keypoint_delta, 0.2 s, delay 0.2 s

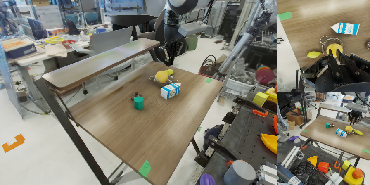R 143 286 633, 0 100 0, -75 0 -66, 19. Camera 401, 0 58 81, 100 -1 0

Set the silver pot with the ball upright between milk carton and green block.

R508520526501500506498500497
